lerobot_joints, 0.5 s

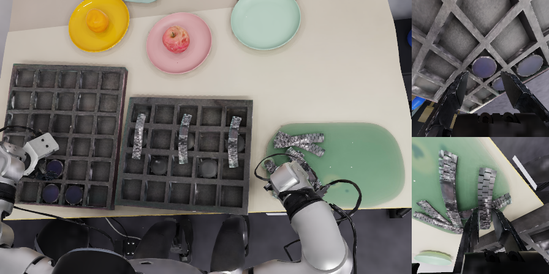R joints -88 -86 97 -10 -104 -57 -17, 228 -261 27, 6 -1 -100, -65 76 -5, 21. L joints -75 83 -81 24 -24 37 -70, 256 351 54, -1 0 -100, -74 -68 1, 57. Camera 147 -203 867, 22 16 -96, 2 -99 -16
{"right_j1.pos": -88.3, "right_j2.pos": -85.8, "right_j3.pos": 96.6, "right_j4.pos": -9.6, "right_j5.pos": -104.1, "right_j6.pos": -56.9, "right_j7.pos": -17.3, "right_grip.pos": 26, "left_j1.pos": -75.2, "left_j2.pos": 82.8, "left_j3.pos": -80.5, "left_j4.pos": 23.9, "left_j5.pos": -23.8, "left_j6.pos": 37.5, "left_j7.pos": -69.5, "left_grip.pos": 70}

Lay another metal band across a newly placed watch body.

{"right_j1.pos": -97.0, "right_j2.pos": -85.6, "right_j3.pos": 92.2, "right_j4.pos": -9.8, "right_j5.pos": -86.7, "right_j6.pos": -70.5, "right_j7.pos": -7.3, "right_grip.pos": 12, "left_j1.pos": -75.2, "left_j2.pos": 82.8, "left_j3.pos": -80.5, "left_j4.pos": 23.9, "left_j5.pos": -23.8, "left_j6.pos": 37.5, "left_j7.pos": -69.5, "left_grip.pos": 71}
